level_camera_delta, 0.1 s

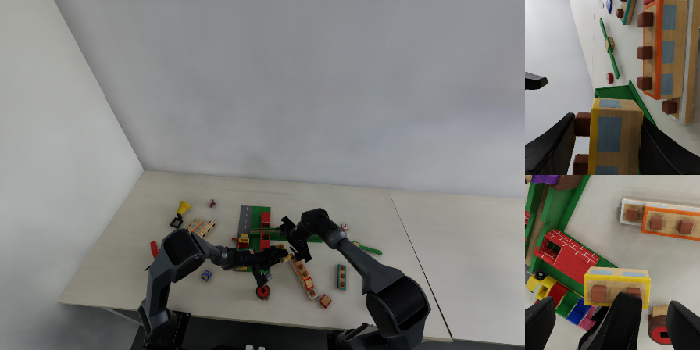R 124 735 348, -21 97 9, 46 19 -87, 81. L 107 794 332, 94 25 25, -25 97 -1, 42. Camera 906, 2 72 69, 100 -3 0

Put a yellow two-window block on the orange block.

R500500500500500500501 L506487504511503494458
